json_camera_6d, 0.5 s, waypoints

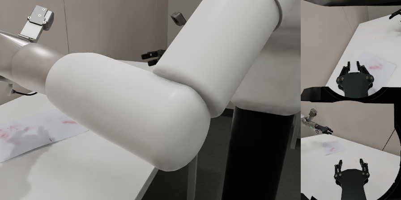R -9 -141 1005, -94 26 -20, -29 -39 87, 72. L -296 -66 728, -21 1 98, 93 30 20, 27. Camera 343, 0 -94 -35
{"right": {"position": [-0.009, -0.141, 1.005], "rotation": [-0.147, -0.881, -0.449, -0.295, -0.395, 0.870], "gripper": 0.072}, "left": {"position": [-0.296, -0.066, 0.728], "rotation": [0.290, -0.954, 0.071, 0.934, 0.298, 0.198], "gripper": 0.027}}

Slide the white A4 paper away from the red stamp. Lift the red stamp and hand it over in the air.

{"right": {"position": [0.169, -0.088, 1.039], "rotation": [-0.287, -0.797, -0.531, -0.589, -0.290, 0.754], "gripper": 0.072}, "left": {"position": [-0.290, 0.006, 0.675], "rotation": [0.464, -0.827, 0.317, 0.871, 0.362, -0.333], "gripper": 0.026}}
